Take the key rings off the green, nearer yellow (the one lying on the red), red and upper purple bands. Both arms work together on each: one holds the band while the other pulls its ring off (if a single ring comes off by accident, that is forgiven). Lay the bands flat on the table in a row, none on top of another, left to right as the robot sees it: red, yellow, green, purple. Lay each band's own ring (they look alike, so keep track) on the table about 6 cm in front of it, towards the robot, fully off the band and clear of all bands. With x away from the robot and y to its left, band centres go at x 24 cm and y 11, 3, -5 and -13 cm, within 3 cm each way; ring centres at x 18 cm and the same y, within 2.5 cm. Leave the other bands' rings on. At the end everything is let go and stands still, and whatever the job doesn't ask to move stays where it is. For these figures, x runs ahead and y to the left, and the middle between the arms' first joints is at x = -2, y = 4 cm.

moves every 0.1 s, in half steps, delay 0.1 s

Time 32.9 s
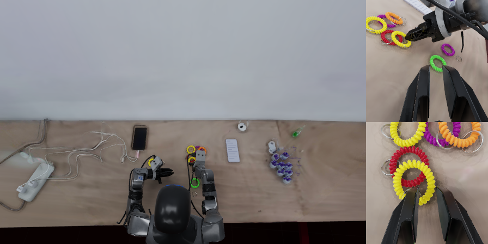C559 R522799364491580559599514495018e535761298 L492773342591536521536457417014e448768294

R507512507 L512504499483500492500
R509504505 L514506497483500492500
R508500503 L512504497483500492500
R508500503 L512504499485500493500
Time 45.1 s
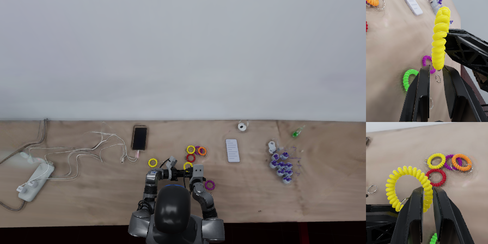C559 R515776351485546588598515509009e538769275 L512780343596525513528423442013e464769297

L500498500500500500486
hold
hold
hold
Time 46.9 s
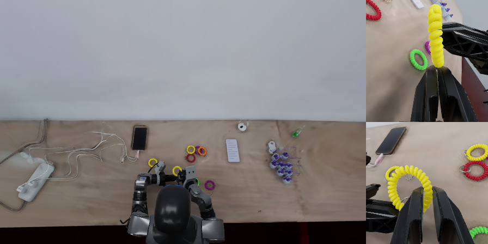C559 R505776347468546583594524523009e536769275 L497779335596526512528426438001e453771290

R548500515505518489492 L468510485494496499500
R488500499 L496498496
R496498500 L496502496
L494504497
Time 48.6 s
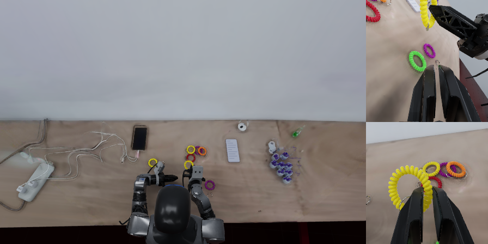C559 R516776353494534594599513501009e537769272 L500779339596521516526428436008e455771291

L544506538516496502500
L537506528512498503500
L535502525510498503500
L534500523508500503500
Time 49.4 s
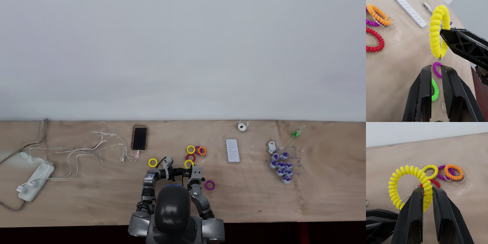C559 R517775353495534594599512500009e537769272 L509781347596519521529434431011e462770295

L525498505
L523498506
L523498506
L519498504
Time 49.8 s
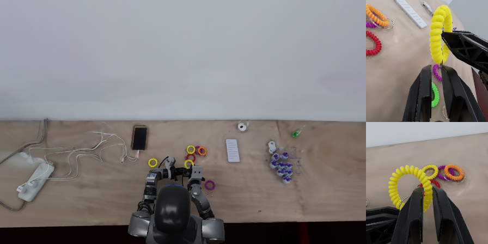C559 R517775353495534594599512500009e537769272 L512781347596519521528434431011e464770295

L514498503
L510496501
L508496501
L508494501
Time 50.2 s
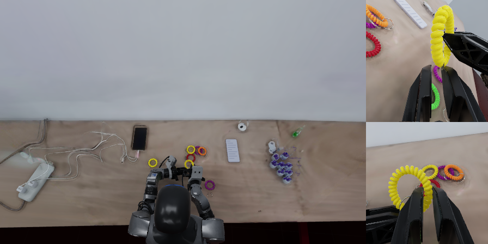C559 R517775353496534594599512500009e537769272 L513782348596519521529434431011e464770296

L508494501
L506496501
L504496502
hold
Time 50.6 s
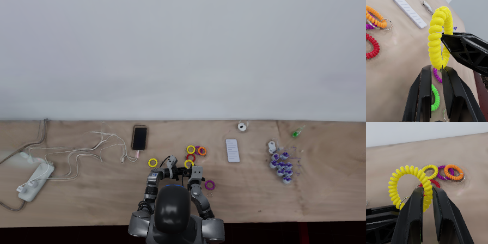C559 R517775353496534594599512500009e537769272 L514781348596520521529435430011e465769296

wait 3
L502498498
L502496496
L502498496
hold
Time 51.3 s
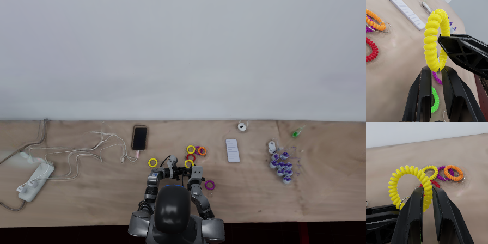C559 R517775353496533594599512500009e537769272 L514780348596520521529436429011e465769296

L500502498498500500489
L500502498498500500489
R498504498
R498506498
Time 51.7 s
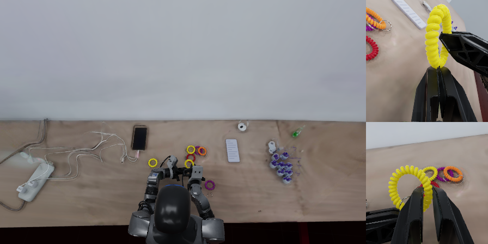C559 R517775353496533594599512500009e537769272 L514781348596520521529435429001e465769296

R498504498
R498504498
R500504500
R500504500
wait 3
L489502495498496502500
L479506490494494505500
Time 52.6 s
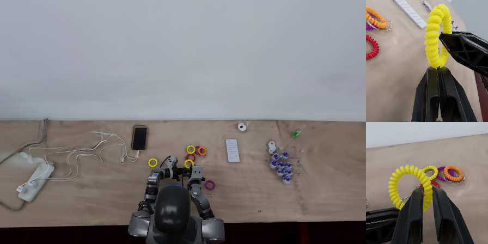C559 R517775353495533594599512500009e537769272 L514781347595521521530435430001e465770295

L460516480491490509500
R506500501 L445522474487486511500
R514496503502506500492 L424524464485486512500
R517494504504506498492 L408520465487486511500
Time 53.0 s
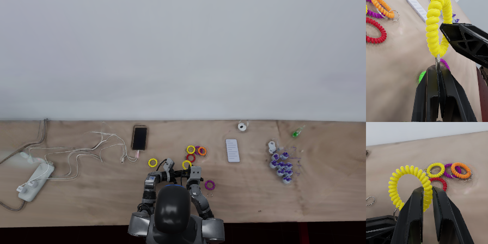C559 R515776353494535594599513502009e537769272 L508783344593526525536434435001e462771291

R496492500 L413516473491490509500
R492492501 L429512477492492505500
R492494499 L457508488494494503500
R496496500 L477508494494496503500
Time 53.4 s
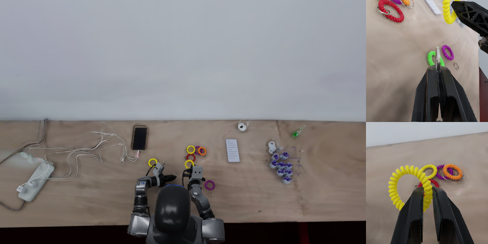C559 R517776353496534594599512500009e537769271 L494785339591531529542433439001e455773286

L488508497
L490510499496498504500
L490510499
L490510499
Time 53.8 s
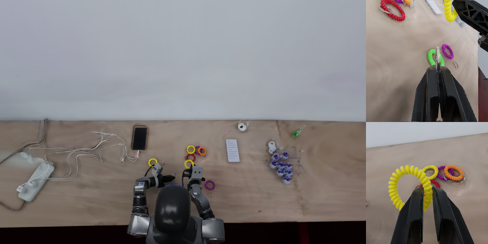C559 R517775353495533594599512501009e537769271 L494785339591531529542433439001e454773285

L492508499
L494506499
L496506500
L498504500
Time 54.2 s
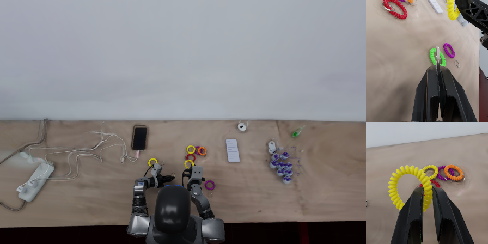C559 R517775353495533594599512501009e537769272 L493785339590532529543432440001e454773285

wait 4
R498504498496494498492 L500502498506502503500
R496506496492490497492 L502502496511506507500
R489512493485478495492 L505504489526514513500
R489518489481472494492 L509502487538522520500
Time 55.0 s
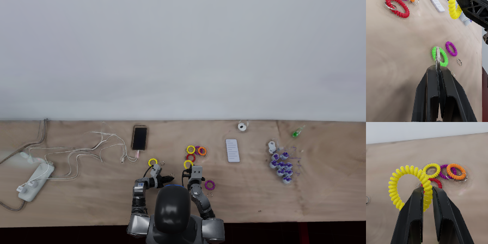C559 R516776353491536593599511505009e538769273 L492786338590533529544435438001e453773284

R487524487475464491492 L510502483547528523500
R484526486473462491492 L512502483549530525500
R486526485471460491492 L512502481551530527500
R486528483471462491492 L514502480551530527500
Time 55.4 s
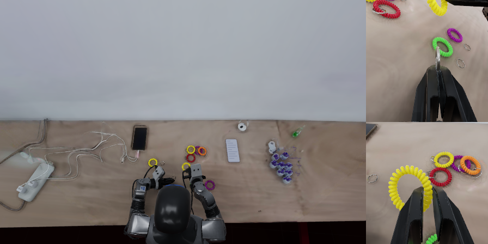C559 R513779351474548584596507525009e543767278 L494788335589539525541459419001e450772281

R488530483471462491492 L512502481553530527500
R488532483471462491492 L512502483553530527500
R490530483469462491492 L510502483553530527500
R488528483469462491492 L512502483551530527500
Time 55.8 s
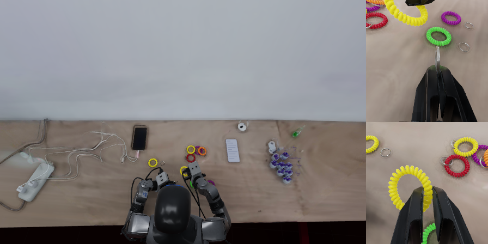C559 R510784348458564564587507550009e549763286 L495789331585547522527495404001e446771277

R486530481469462491492 L510504483551530527500
R488530481471462489492 L512502483551530527500
R490530483471462489492 L510502483553530527500
R490530483471462489492 L510502483553530527500
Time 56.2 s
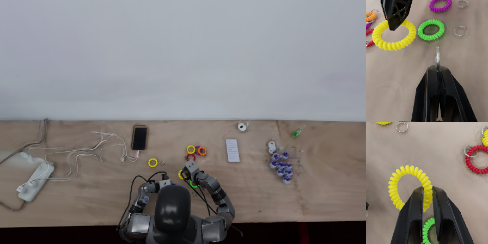C559 R507787346450575544574510566009e552757294 L496791329581554522511522403001e442770276

R490528485469464491492 L510504483551530527500
R491526487471464491492 L510504483551530527500
R495528490475468491492 L510506483549526525500
R497532492477470490492 L512510485545526524500
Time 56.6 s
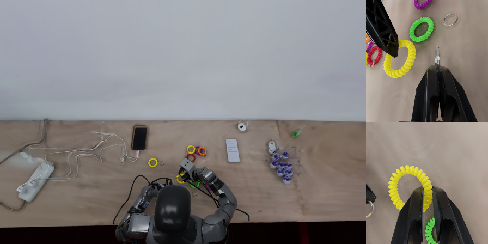C559 R504792342447583517556520580009e553750303 L497792326576560525490550414001e439768275

R500536498483480494492 L515518490534518517500
R500538502489488495492 L514528497523514512500
R501530506 L510528501511506505500
R501520512 L510524501
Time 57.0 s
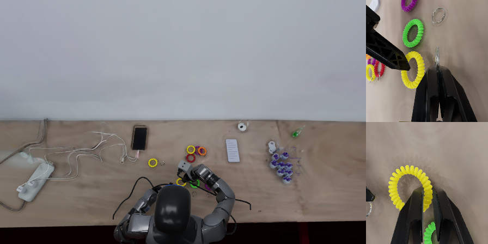C559 R504800339450587500546527585009e550747307 L500796324573562528475563427001e438768274

R502506516 L506512501
R501498514 L504504502
R501494512502504502514 L502500502502500500514
R501494510502504504511 L500498502502500500514
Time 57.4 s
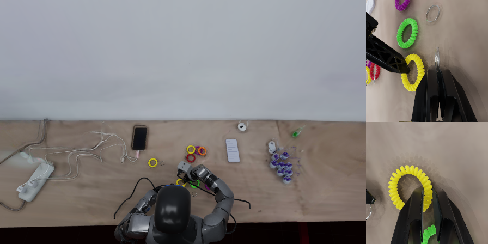C559 R504801339450587500546527585010e549747307 L500798324573562528475563427003e439768274

R501494512502504502509 L500498502502500500510
R503496514504506502500 L500498504
R503496510 L500498504
R503496508
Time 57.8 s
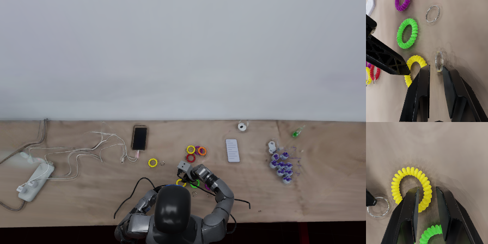C559 R504801341449586502547526584019e549747307 L500798324573562528475564427013e439768274

R500496502
hold
R500492500 L496492498
R502488500 L489488495
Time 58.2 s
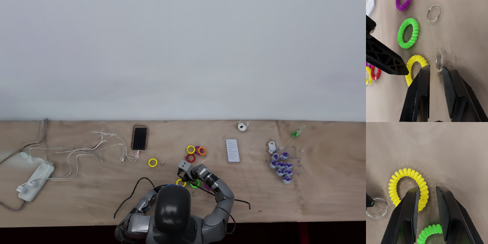C559 R504800341449586502547526584019e549747307 L500798324573562529475564427013e439768274

R506478503500502500500 L478474498502500498500
R509468507502506500500 L468464501504502498500
R516464518508518501500 L464450518509506493500
R521464530514528503500 L463446532515510490500
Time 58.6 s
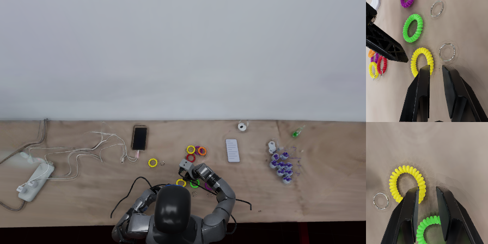C559 R506796342451587506551523583019e551747306 L495793325573561530474566430013e435765275

R530468541520540502500 L461444546519514490500
R535470551524548502500 L457446555521514488500
R540476554526552501500 L458444559523514488500
R538480556528552501500 L456444559523512486500
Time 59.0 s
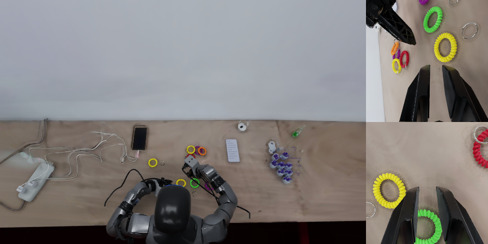C559 R512793349455585526569515571019e553749303 L489785333578554531472575440013e431761280

R538490558528552501500 L456444561523512486500
R540498558528552501500 L454444561521512486500
R540502556528550501500 L454446559521512488500
R542506554526548499500 L453450555521510488500
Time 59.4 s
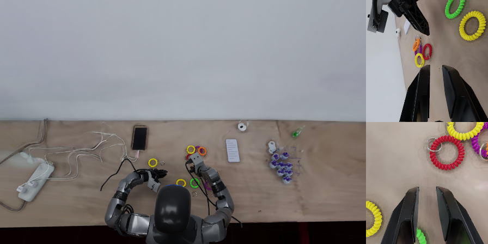C559 R518793357466579551587507548019e551755298 L483776343584544530472585454013e429757289

R532504541520536500500 L462460542515506490500
R523502530516526498500 L469470531511504493500
R512500515508512499500 L480482516506502495500
R501500508504504500500 L487488509
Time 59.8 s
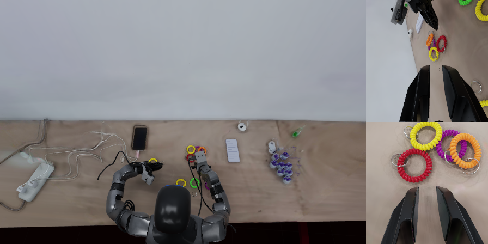C559 R524794364479572566596502529019e548759296 L478770350588538529473590464013e430754296

L492492505
R496498500 L495488507
R494498501 L495488507
R494498501 L495488507
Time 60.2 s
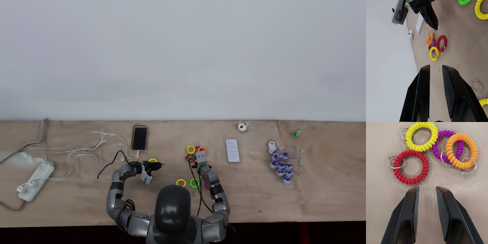C559 R524794364480573566596502528019e548759296 L477771350588538529473589464013e430754297

R494498501 L495490507
R494498501 L497492506
R496500498 L496496504
L498498502
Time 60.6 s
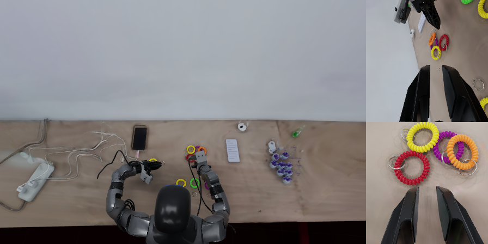C559 R524794365479572566596501528019e547759296 L477770350588537530475590464013e430753297

hold
hold
hold
R499506510
R496512521 L502502500
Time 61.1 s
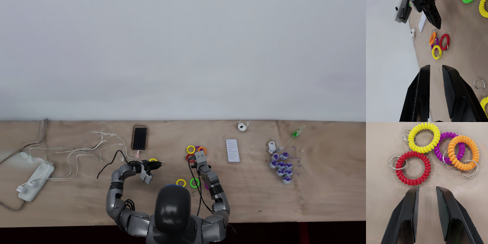C559 R523794365479572566596501529019e547759297 L477769351588536530475590465013e430753297

R494524537 L508504497
R491534545 L512504497
R492538543 L515506492502502502500
R496538535 L515508492
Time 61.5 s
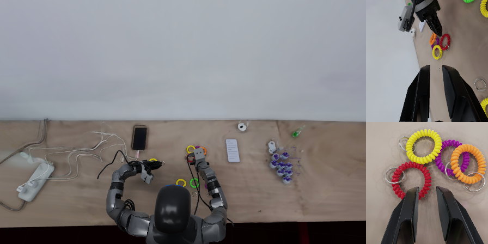C559 R521798372479572566596502528019e544757301 L478769351588536531475590465013e430754296

R500530522 L517510492504502504500
R501520514 L517508492
R503510508 L517508492
R502508500 L517508492502502504500
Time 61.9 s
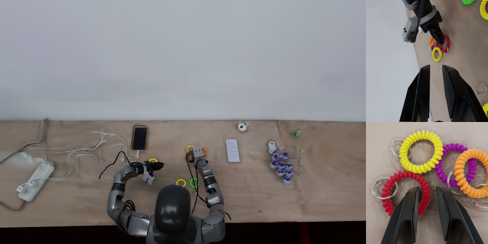C559 R521801375480571567596501528019e541755304 L480770350588537531474590466013e430755296

R502508496498500498481 L517508492
R502508496498500498481 L517508492504502504500
R499508494496500498490 L517508492
R499508494496500500490 L517510490
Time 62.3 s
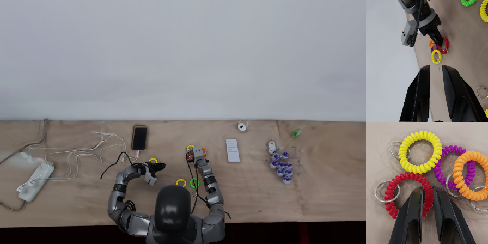C559 R521801376480571568596501528011e540755304 L482771349587537531473591468013e431756295

R501498492496500498490 L517508490502502502500
R501490490 L517508492504502504500
R494470479496500504490 L519508492
R489450471499500510491 L517510492
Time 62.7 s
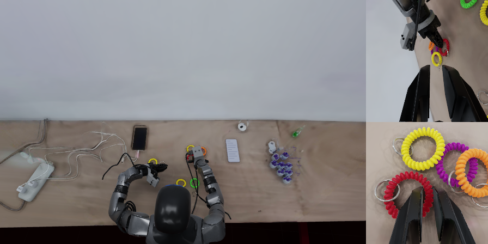C559 R521801374480573565596500529011e541755303 L485772348587538532472591469013e432758294

R473432449500498524491 L519510492502502502500
R459426432501498534491 L519508492502504502500
R450426421500498540491 L526512495
R448426421502498540491 L530516497502502504500
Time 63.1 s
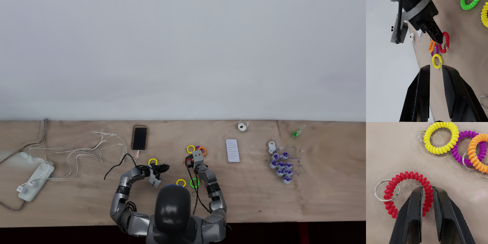C559 R516794363471572563595514528010e544760296 L487773348587538532471591471013e433759294

R457440438501496532491 L532516501
R471454457502498524491 L526512501
R488472479503500514491 L518508500
R495484490503500508491 L512506497
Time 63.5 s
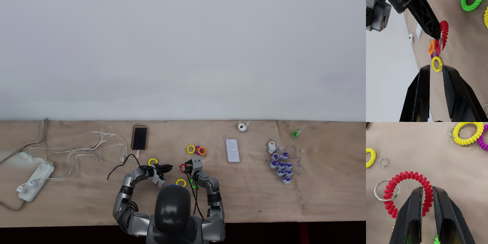C559 R509785353458566562591530529010e542764290 L491774348587538532470591472013e435761294

R500490500 L508504495
R500494500 L508504495
R500494502 L508504495
R500494502 L508504495
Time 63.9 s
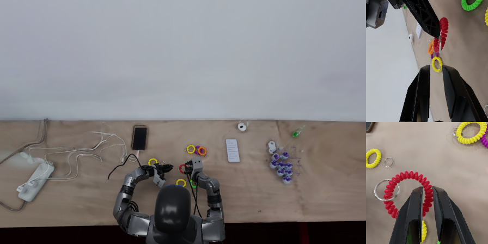C559 R509784352457565562590531530010e541765289 L491775348586539532470591472013e435761295

R500496502 L506504495
L504500498
hold
hold
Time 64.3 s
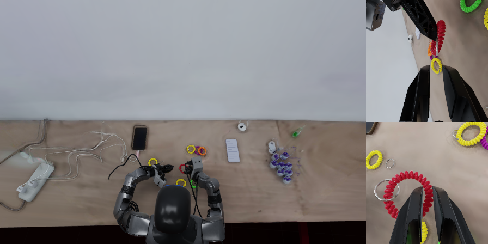C559 R509784352456565563590532530010e542765289 L492775348587539532469591472013e436761295

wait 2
L508504499
L516508498
L522510500
L520510502
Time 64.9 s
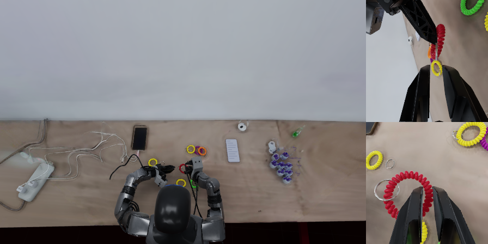C559 R509784352456564563590532530010e542765289 L494776348587539531470591472013e437762295

L516508502
L514506503
L512506503
L513506505
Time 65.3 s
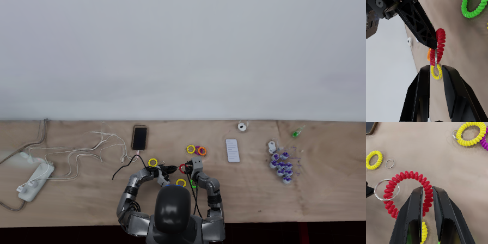C559 R509784352457565563590532530010e542765289 L497777348587539531469591472013e439763295

L513506507
L507506505
L502506504
L500504502498500500486
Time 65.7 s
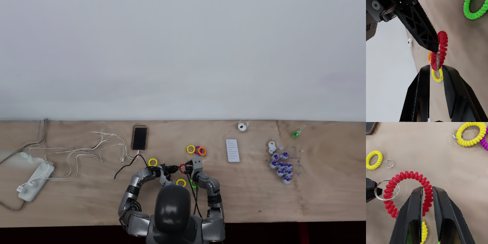C559 R509784352457565563590532530010e542765289 L499778348587539531469591472013e440763296

L500502502498500500486
hold
hold
hold
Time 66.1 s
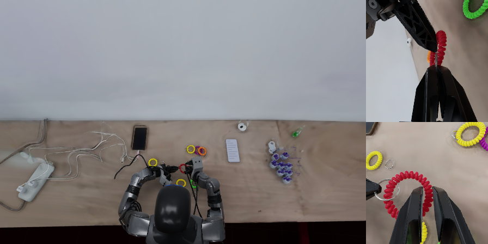C559 R509784352457564563590532529010e542765289 L499778349587539531469591472001e440763296

hold
hold
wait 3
L488496497
L475490495
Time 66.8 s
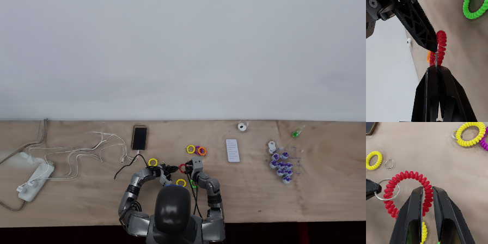C559 R509784352457564563590532530010e542765289 L499778349587539531469591472001e440763296

L455482489
R504502502 L438476486
R513504505499506494491 L420468484
L417458476
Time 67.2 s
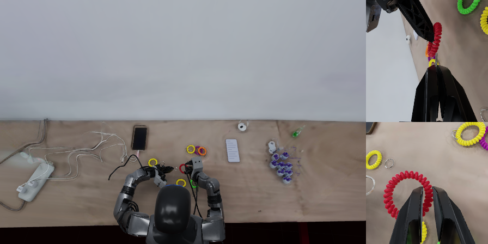C559 R509784352457565563591531529010e542765289 L489775347586540531469590471001e434760293

L425460478
R494498501 L440466482
R496498500 L465480490
R496498500 L481490496
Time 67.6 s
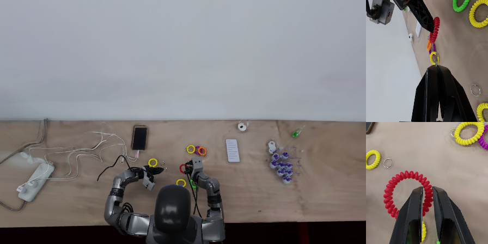C559 R509784352458565563591531529010e541765289 L478770344587539531469591472001e428755290

R496496500 L492498499
L492500499
L492502499
L494500499
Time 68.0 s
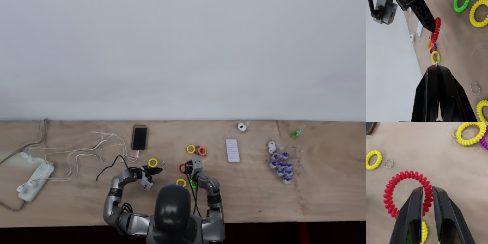C559 R509784352457565563590532529010e541765289 L478769343587538531470591472001e427755290

L496500498
hold
hold
hold
